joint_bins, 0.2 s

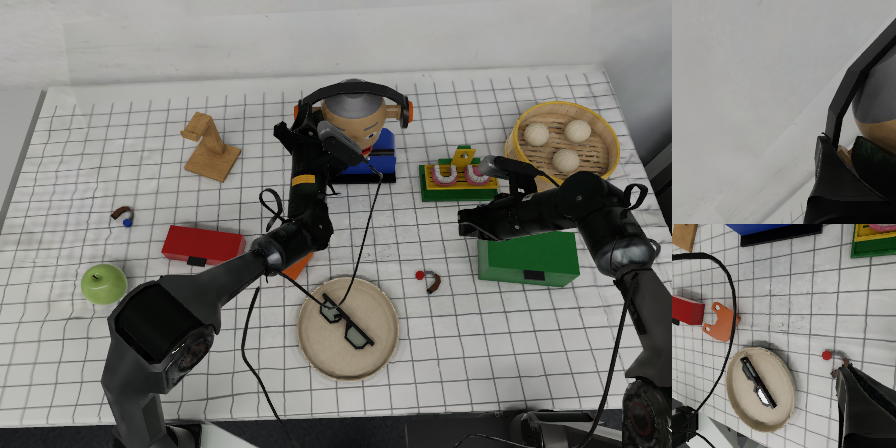R joints -1 84 -62 33 61 -15, 316 -206 180, 25 46 -85, 6 -89 -46, 0. L joints -40 114 -76 -52 -51 94, 508 45 256, 100 -4 3, 0 -61 -79, 20. Camera 4 3 857, 44 1 -90, -3 -100 -3

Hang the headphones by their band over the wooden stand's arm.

128 128 128 128 128 128 0 130 131 122 128 131 129 54
